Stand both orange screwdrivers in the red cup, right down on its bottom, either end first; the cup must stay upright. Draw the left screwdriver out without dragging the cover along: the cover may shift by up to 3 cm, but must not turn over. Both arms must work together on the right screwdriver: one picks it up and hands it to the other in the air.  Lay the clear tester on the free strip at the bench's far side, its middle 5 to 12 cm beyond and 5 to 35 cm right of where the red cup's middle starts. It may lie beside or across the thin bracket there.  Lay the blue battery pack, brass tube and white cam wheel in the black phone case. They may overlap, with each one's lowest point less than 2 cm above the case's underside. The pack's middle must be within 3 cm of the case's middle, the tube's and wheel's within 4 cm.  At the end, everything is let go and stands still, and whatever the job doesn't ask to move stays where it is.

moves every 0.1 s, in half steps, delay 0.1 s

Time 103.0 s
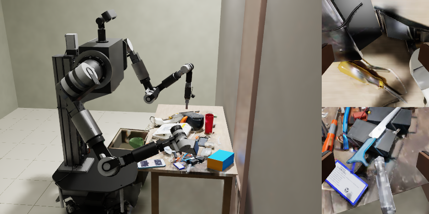C520 R538708631522578559593501464075e448682559 L548703805496600499490498401074e486679819

R505470473488476501500e552460479
R502482484494486501500e527476487
R501494494e510492495
hold
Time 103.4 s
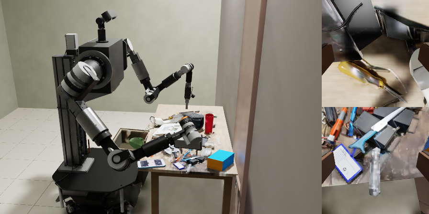C520 R539703627512582556598500479075e459675555 L548703805496600499490498401074e486679819

hold
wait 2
R500512498500502500482
R500524496500502500482
R498528496500502500494
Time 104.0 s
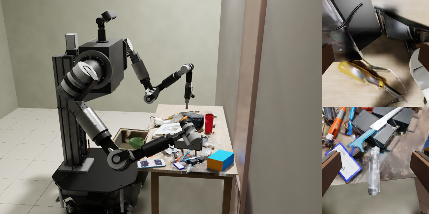C520 R539705626512582556598500479060e458675555 L548703805496600499490498401074e486679819

R498528498
R498520498
R500520498500504500469
R500526498500504500469
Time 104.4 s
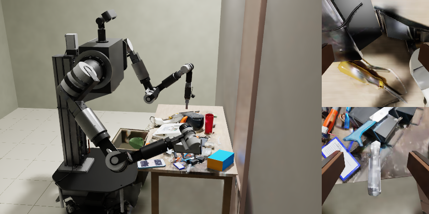C520 R539709626513582556598500478057e456677555 L548703805496600499490498401074e486679819

R498528496500502502489
R498526496
R498522498500502500500
R500520498
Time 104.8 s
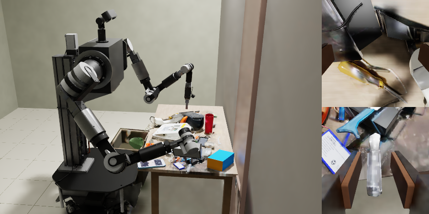C520 R539715625514582556597500476026e453678555 L548703805496600499490498401074e486679819

R500518498
R498516498500502500500
R498514500
R500508500
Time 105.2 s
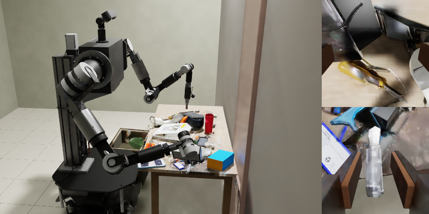C520 R539719625515582556597500475026e452679556 L548703805496600499490498401074e486679819

R500508502
R500510504
R500510504
R500508504
